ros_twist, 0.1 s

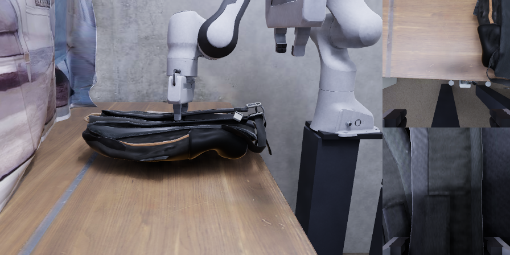R 527 -71 106, 3 17 -99, -19 -97 -17, 69. L 330 252 310, -1 0 -100, 3 -100 0, 78. Camera 520 858 341, -2 -96 -28, -100 2 0

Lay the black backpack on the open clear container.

right_twist: {linear: {x: 0.000, y: 0.003, z: 0.082}, angular: {x: 0.00, y: 0.00, z: 0.00}}
right_gripper: {position: 0.028}
left_twist: {linear: {x: 0.000, y: 0.000, z: 0.000}, angular: {x: 0.00, y: 0.00, z: 0.00}}
left_gripper: {position: 0.078}
